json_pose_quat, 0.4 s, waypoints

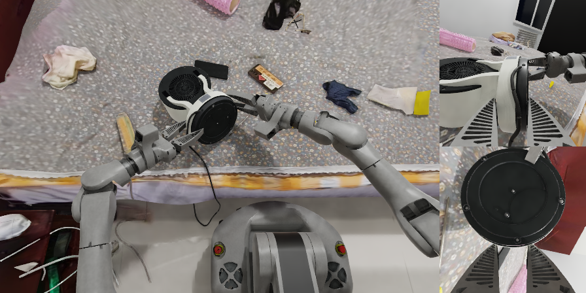R 678 178 118, 53 77 -34, 12 33 94, 60. L 560 321 128, 65 -66 -38, -62 -75 23, 61. Camera 231 214 822, 35 2 -94, -1 -100 -2
{"right": {"position": [0.678, 0.178, 0.118], "rotation": [0.194, 0.208, 0.792, 0.540], "gripper": 0.060}, "left": {"position": [0.560, 0.321, 0.128], "rotation": [0.277, 0.801, -0.218, 0.483], "gripper": 0.061}}

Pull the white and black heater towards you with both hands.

{"right": {"position": [0.634, 0.183, 0.116], "rotation": [0.185, 0.205, 0.793, 0.544]}, "left": {"position": [0.524, 0.316, 0.127], "rotation": [0.278, 0.801, -0.219, 0.483], "gripper": 0.020}}
